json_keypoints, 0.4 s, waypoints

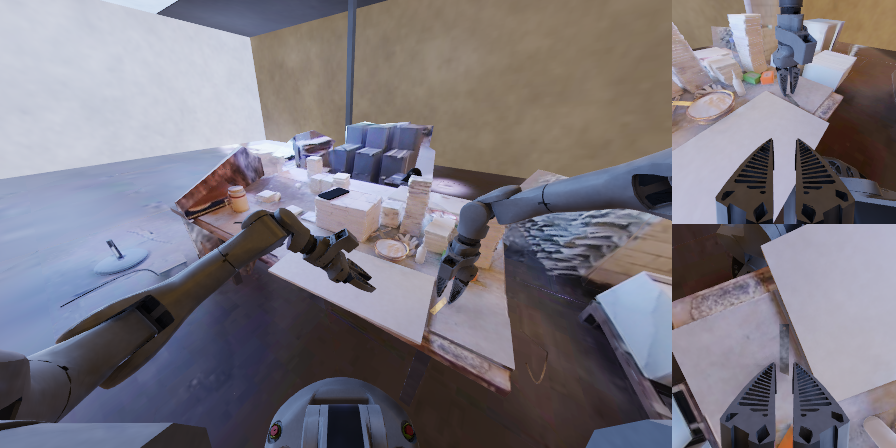R 378 -363 23, 0 0 -100, 79 61 0, 30. L 354 -82 116, 10 -72 -68, -99 -14 0, 38. Base. Camera -117 25 610, 86 0 -51, 0 -100 0
{"right": {"points": [377.7, -362.0, 143.3, 357.7, -377.8, 23.4, 397.4, -347.3, 23.2]}, "left": {"points": [341.7, 4.6, 198.3, 325.1, -86.1, 116.2, 382.8, -77.9, 116.2]}, "base": [0.0, 0.0, 0.000]}

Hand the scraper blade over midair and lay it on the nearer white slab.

{"right": {"points": [377.2, -363.2, 135.2, 356.9, -379.1, 15.3, 396.5, -348.1, 15.1]}, "left": {"points": [341.5, 4.7, 198.4, 324.4, -86.2, 116.4, 383.2, -77.8, 116.4]}, "base": [-0.2, 0.1, 0.000]}
